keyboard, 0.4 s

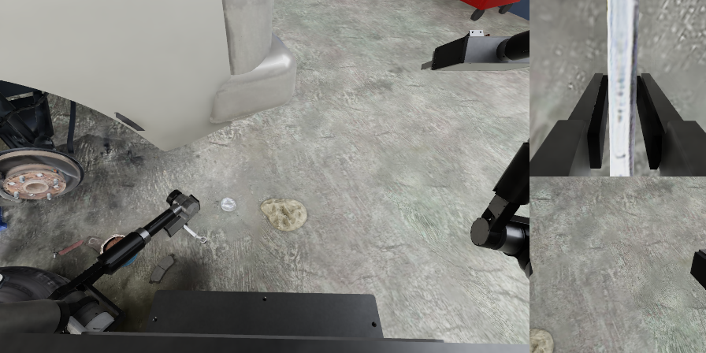R 429 336 562, 2 65 76, 100 -1 -2, 82. L -332 967 439, -17 98 12, 61 1 79, 13. Base. Camera 1003, 0 81 58, 100 0 0

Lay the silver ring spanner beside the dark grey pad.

L> d5 f15 s2 x13
